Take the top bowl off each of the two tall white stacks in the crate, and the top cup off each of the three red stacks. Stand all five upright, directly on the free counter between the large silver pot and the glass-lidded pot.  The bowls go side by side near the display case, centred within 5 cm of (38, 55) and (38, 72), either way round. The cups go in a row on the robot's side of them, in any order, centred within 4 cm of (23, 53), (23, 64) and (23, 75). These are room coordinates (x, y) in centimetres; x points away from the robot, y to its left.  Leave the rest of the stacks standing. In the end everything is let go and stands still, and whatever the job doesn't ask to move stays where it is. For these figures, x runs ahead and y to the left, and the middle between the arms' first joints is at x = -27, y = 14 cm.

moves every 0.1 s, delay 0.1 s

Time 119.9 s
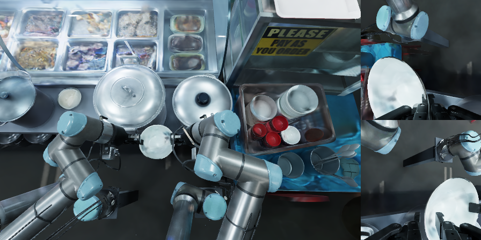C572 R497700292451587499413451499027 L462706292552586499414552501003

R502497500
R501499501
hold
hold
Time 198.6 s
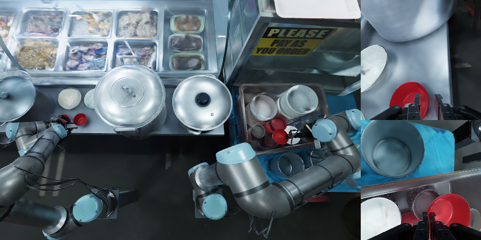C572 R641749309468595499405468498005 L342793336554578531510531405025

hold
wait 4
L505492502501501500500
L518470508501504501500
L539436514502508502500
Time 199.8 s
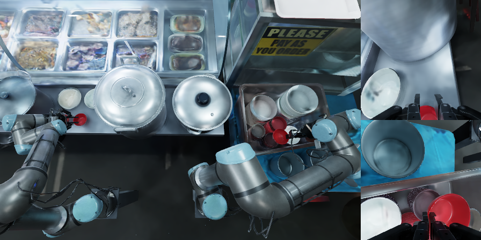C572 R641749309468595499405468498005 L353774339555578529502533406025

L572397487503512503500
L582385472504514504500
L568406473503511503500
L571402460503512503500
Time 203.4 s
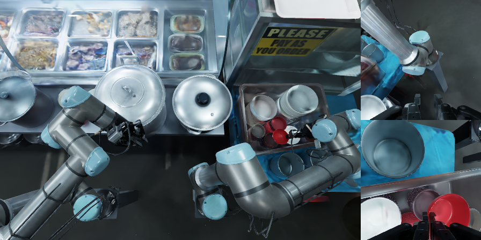C572 R641749309468595499405468498004 L467697289555577469424532444025

L502498497
L501499498
hold
hold
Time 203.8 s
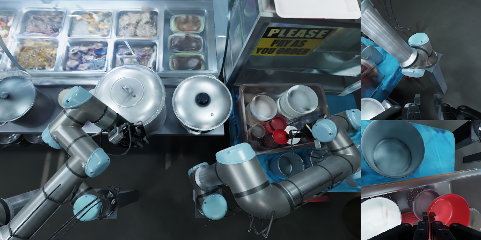C572 R641749309468595499405468498004 L467697288555577469423532444025

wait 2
R495498504
R481492514
R460484528500500499496
R432473544499500498496
R401463556499500497496
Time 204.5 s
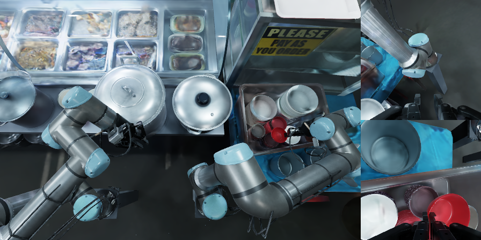C572 R635746313469595499405469498004 L467697288555577469423532444025

R414468547499500497496
R391462549500501497496
R367456546500501497496
R389464535
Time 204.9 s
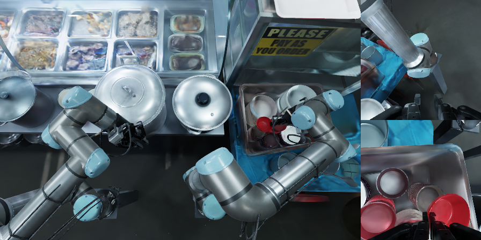C572 R615739324471596498404471498004 L467697288555577469423532444025

R363458530500501498496
R396469519
R369463511501500499496
R400472505
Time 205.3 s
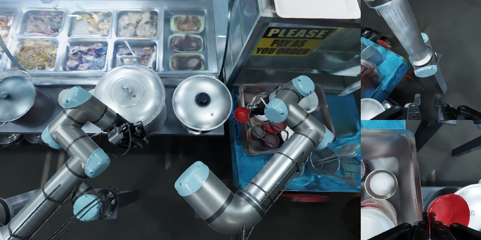C572 R582728333473596499404473499004 L467697288555577469423532444025

R371466494
R401474492
R374468479
R404476480
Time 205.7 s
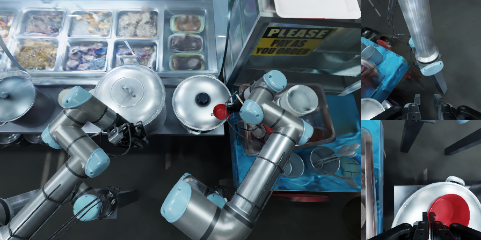C572 R558722333474596499404474499004 L467697288555577469423532444025

R382471464501501501496
R368469447
R392475453
R387474438500500503496
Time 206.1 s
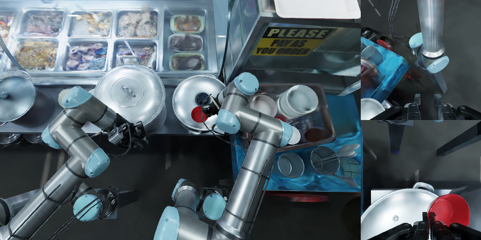C572 R526714324473596500404473499004 L467697288555577469423532444025

R392475427500500504496
R417481439500500503496
R420482432499500503496
R431484433499499503496
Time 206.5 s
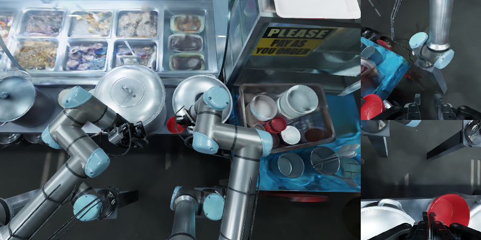C572 R505708311471596501404471499004 L467697288555577469423532444025

R440486436499499503496
R454489447
R469493463
R482496477
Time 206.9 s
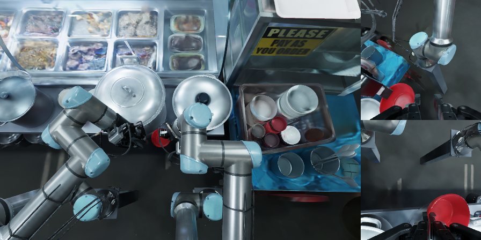C572 R490705296469595500405469498004 L467697288555577469423532444025

R491499488
R496500494
R498500497
R499501498
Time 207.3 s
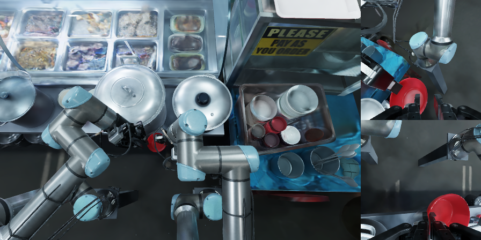C572 R487704292469595500405469498004 L467697288555577469423532444025

hold
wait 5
L502504498500499500500
L504507496500497500500
L506509495500496500500
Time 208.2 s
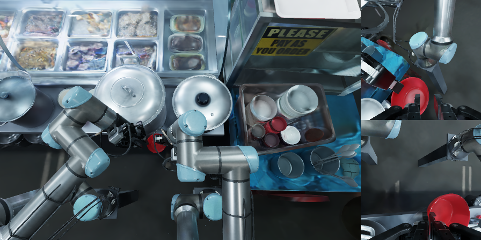C572 R487704291469595499405469498004 L467697288555577469424532444025

L506510494500495500500
L506510494500495500500
L506509494500496500500
L506508495
